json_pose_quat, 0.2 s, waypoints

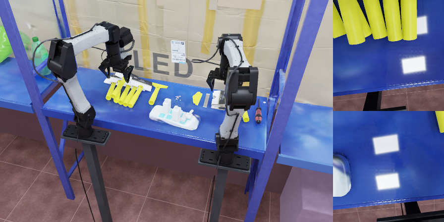R 214 -262 194, 9 -1 -100, -13 -99 0, 97. L 217 221 180, 8 0 -100, -15 -99 -1, 98. Camera -869 -285 979, 74 19 -65, 24 -97 0
{"right": {"position": [0.214, -0.262, 0.194], "rotation": [0.002, 0.997, -0.065, 0.046], "gripper": 0.097}, "left": {"position": [0.217, 0.221, 0.180], "rotation": [0.002, -0.996, 0.076, -0.040], "gripper": 0.098}}

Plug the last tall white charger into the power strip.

{"right": {"position": [0.217, -0.263, 0.190], "rotation": [0.006, 0.997, -0.064, 0.045], "gripper": 0.098}}
